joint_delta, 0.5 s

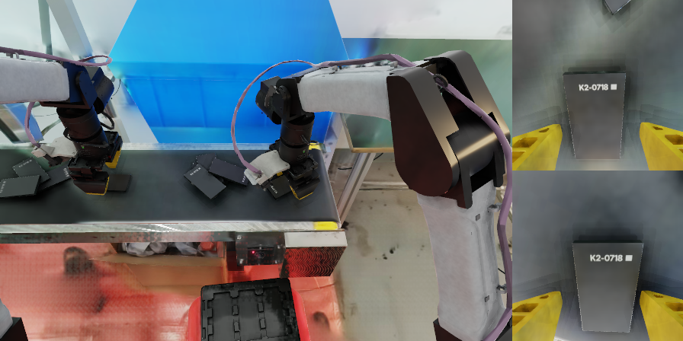R joints 29 128 96 -59 0 -90, 362 -108 17, -3 -1 -100, 87 49 -3, 64. L joints -5 119 83 -55 -3 -91, 379 288 24, -1 5 -100, 100 -6 -1, 63. Camera -53 -5 577, 62 -4 -78, -4 -100 3

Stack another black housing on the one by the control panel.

R506499624420429649494 L547449515484469659501
